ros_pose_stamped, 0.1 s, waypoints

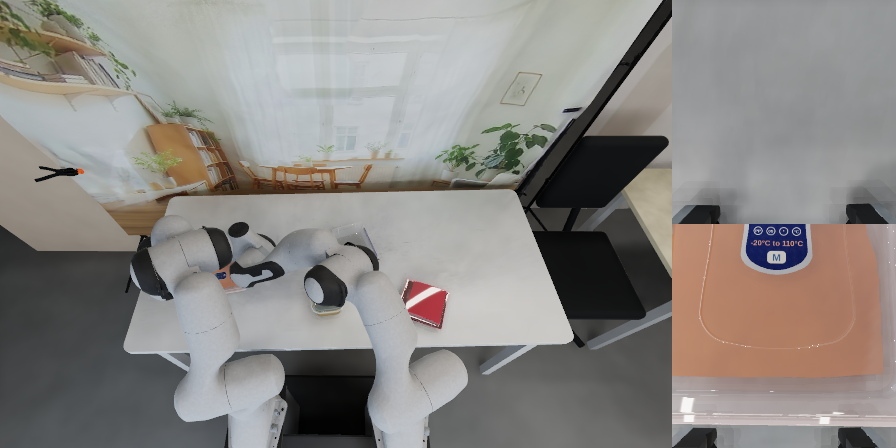R 473 331 20, -3 11 -99, 98 21 -1, 57. L 431 549 14, 3 -16 -99, 98 19 0, 58. Camera -148 -40 1255, 57 2 -82, 2 -100 -1
right_pose: {position: {x: 0.4731, y: 0.3313, z: 0.0197}, orientation: {x: -0.629, y: -0.775, z: -0.032, w: 0.045}}
right_gripper: {position: 0.0573}
left_pose: {position: {x: 0.4309, y: 0.5493, z: 0.0144}, orientation: {x: 0.633, y: 0.770, z: -0.052, w: 0.062}}
left_gripper: {position: 0.0585}

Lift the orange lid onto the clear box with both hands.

right_pose: {position: {x: 0.4723, y: 0.3475, z: 0.0168}, orientation: {x: -0.633, y: -0.771, z: -0.039, w: 0.050}}
right_gripper: {position: 0.0597}
left_pose: {position: {x: 0.4311, y: 0.5328, z: 0.0144}, orientation: {x: 0.630, y: 0.773, z: -0.044, w: 0.055}}
left_gripper: {position: 0.0593}
